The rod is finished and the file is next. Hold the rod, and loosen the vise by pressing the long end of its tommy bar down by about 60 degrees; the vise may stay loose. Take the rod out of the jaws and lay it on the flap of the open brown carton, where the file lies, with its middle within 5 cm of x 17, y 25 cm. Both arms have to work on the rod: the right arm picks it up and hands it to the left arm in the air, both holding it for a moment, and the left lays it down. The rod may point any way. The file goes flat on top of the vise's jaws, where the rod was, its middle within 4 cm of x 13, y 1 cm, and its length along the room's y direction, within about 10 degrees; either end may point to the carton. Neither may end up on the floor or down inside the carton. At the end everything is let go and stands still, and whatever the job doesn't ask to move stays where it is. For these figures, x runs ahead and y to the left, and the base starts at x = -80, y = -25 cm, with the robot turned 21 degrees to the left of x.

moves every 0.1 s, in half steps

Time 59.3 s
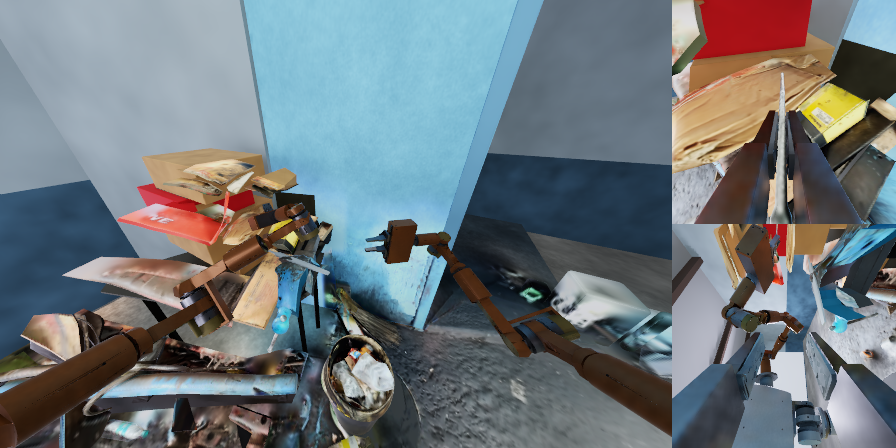C528 R527593384402500483500600501030e625625324 L431587417441547565574500567004e411596336 E500527

L484502509
L486500509500496500500e488488507
L488500509e490488508
L488500507500498500500
L488500507500496500500
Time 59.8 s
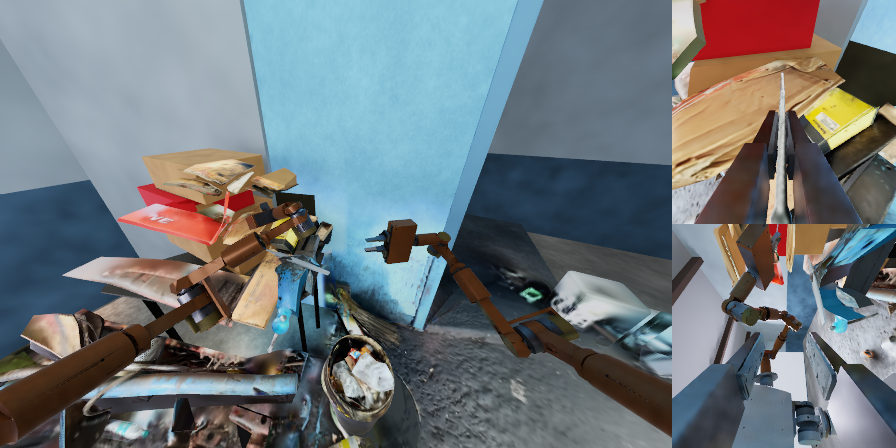C528 R527593384402500483500600501030e625625324 L427587420439547563572500570004e409595337 E500527

L490500508
L494500504
L494502502
L494500504500498498500
L492500506
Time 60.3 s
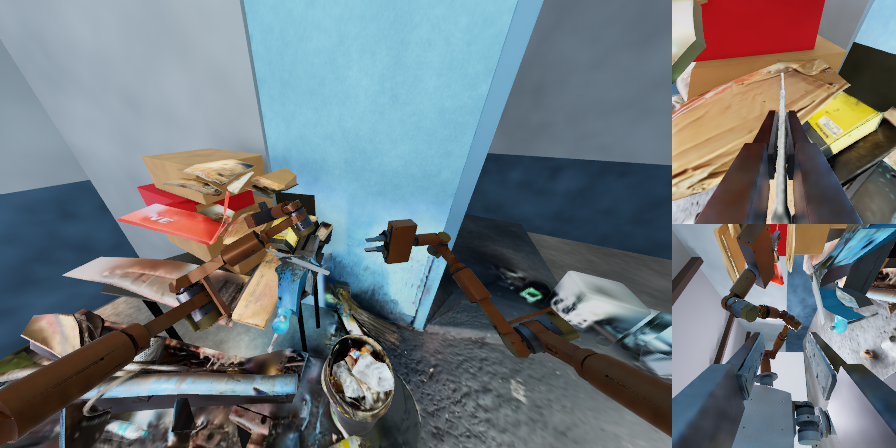C528 R527593384402500483500600500030e625625324 L426587421438547562571500571004e408594337 E500527

L492502504498498500500
L494502504
L494500504500498500500
L494500504
L494500504
